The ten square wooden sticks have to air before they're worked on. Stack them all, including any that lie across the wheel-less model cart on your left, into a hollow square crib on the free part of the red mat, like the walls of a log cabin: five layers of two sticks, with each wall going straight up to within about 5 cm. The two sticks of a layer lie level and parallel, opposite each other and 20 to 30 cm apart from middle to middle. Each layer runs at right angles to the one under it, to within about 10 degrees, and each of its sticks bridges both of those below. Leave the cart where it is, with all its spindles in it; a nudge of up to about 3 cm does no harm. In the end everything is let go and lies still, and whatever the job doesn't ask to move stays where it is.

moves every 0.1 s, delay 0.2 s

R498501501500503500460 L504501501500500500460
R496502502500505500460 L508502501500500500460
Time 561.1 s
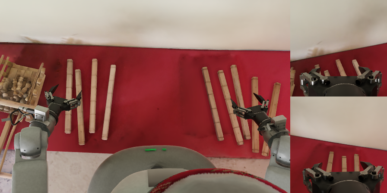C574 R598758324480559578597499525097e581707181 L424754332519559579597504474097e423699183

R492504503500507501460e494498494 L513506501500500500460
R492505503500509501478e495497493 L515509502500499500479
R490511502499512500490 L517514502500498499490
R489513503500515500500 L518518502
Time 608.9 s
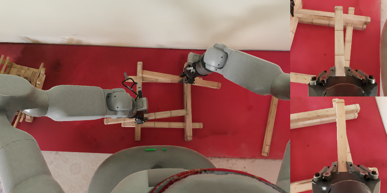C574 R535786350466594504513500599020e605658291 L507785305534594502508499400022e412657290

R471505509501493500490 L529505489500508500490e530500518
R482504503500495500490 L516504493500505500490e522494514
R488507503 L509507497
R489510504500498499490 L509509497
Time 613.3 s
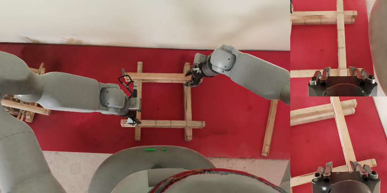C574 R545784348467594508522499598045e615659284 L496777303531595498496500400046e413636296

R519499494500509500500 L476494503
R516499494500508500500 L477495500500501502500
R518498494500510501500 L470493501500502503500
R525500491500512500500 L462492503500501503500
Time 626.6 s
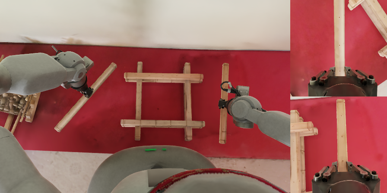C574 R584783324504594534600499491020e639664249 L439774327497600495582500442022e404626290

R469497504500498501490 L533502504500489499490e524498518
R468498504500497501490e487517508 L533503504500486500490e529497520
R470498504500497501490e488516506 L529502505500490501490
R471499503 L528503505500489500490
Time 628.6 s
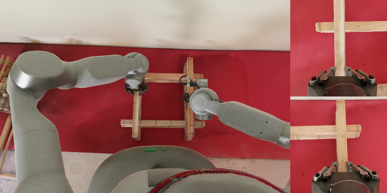C574 R550786331501594534600500499020e621681262 L491785331500600494600500497022e430651301

R498506498 L502507499
R499506498 L501507501
R498506498 L502506501
R499505498 L503504500e499509496
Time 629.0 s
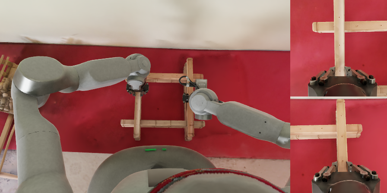C574 R550787331501594534600500499020e621681262 L491788331500600494600500497022e430656299

R498503498 L503501500e498507496
R498502499
R498501499
R499501498
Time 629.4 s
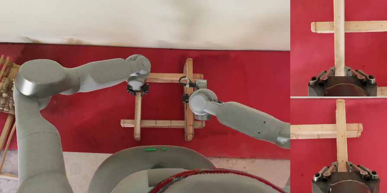C574 R550788331501594534600500499020e620682262 L492789331500600494600500497022e430658299

R499502498
R499501499
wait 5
R500500500500500500527 L500500500500499500525
R500500500500500500527 L500500500500499500525
R500500500500500500523 L500500500500500500522
R500500500500500500507 L500500500500500500507
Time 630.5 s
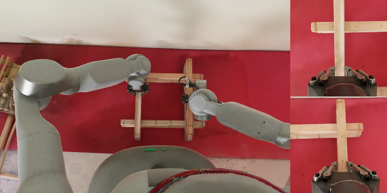C574 R549788330500594534600500499039e620682262 L492788331500600494600500497039e430658299

hold
hold
hold
hold
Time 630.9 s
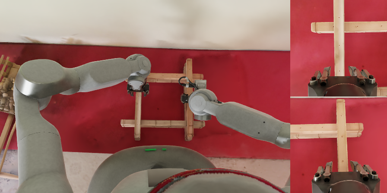C574 R549788330500594534600500499045e621681262 L492788331500600494600500497046e429657299

R500494500 L500493500
R500487500 L500486500
R503476500 L497475500
R507469501 L495469499502501499500e477491493
R520465501501497500500 L482466499507503499500e462488485
R531464501501495500500 L474467497510506499500
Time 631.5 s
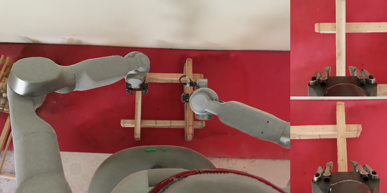C574 R550781330500594533600500499045e624678261 L490780332500600496600500498046e423653297

R539472500501495499515 L470474494510506499514
R538479500501496499515 L473481493509506499514
R536484499500496499510 L473486492508506499510
R537486500500496500500 L473488494508506499500
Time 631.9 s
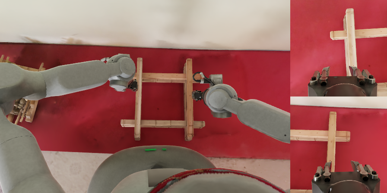C574 R562770329498594534600500507058e634668256 L477769332501599510600500491057e407647290

R538488501501496500500 L470490495509505499500
R539490500501496499500 L471491494508505498500e468494467
R536491499500496499500 L472493494507504498500e471495467
R533493499500497499500e512476489 L476495495506504498500
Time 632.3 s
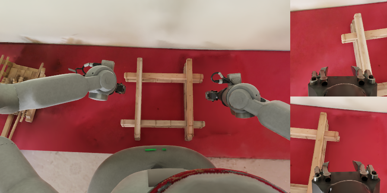C574 R575765328495594534599500513060e642659249 L464765332504597523599500483059e395643279

R529495499e510478492 L480497495505503499500
R524498498500498499500 L483497496504502500500
R515500498 L491498498503502499500
R514499500 L493499498
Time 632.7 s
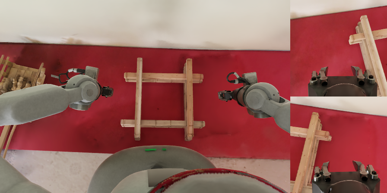C574 R585763327493594534598500518060e646652244 L455763331506595530598500480059e386641270

R512499499 L492499498
R513500500 L492499499
R511500500e502489502 L493499499501501500500
R510499500e502489503 L493500499
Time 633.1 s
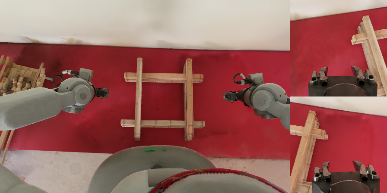C574 R588763327493594534598500518060e647650242 L452763331508595531598499479059e384640266

R510500498 L493500498
R510502497 L494499499
R507500500 L495499500
R505500500
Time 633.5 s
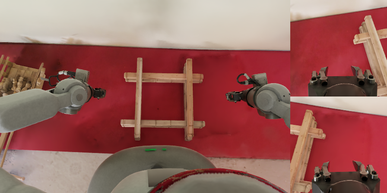C574 R592763327493594534598500518060e647647242 L449763330508594532598499478059e382639264

R502499500
hold
hold
hold
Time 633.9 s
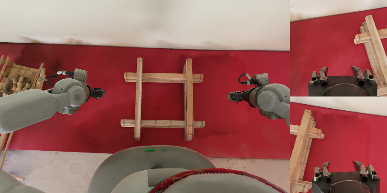C574 R593763327494594534598500518060e648646242 L448763330508594532598499478059e382639263

hold
hold
hold
hold
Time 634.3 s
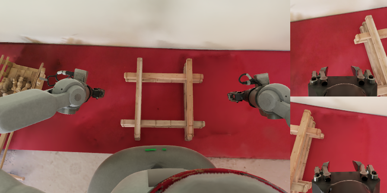C574 R593763327494594534598500518060e648646242 L448763330508594532598499478059e382639263

hold
hold
hold
hold
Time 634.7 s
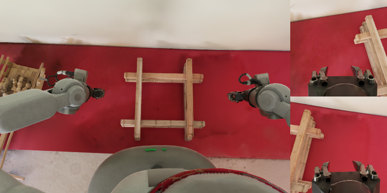C574 R593763327494594534598500518060e648646241 L448763330508594532598499478059e382639263

hold
hold
hold
